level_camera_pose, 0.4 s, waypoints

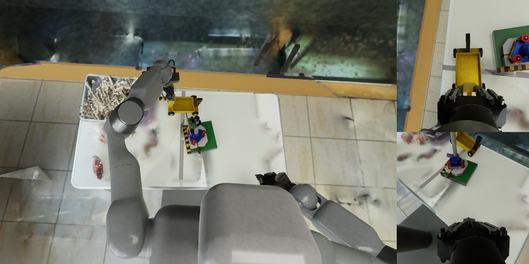R 286 1148 166, -32 87 37, 77 1 64, 0. L -117 1211 599, 14 99 8, 9 7 -99, 30. Camera 1388, 1 95 31, 100 -1 0
R571787292468587537577501564000 L471803400514599508509507401030

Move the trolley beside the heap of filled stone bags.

L465790395504600504490504401000
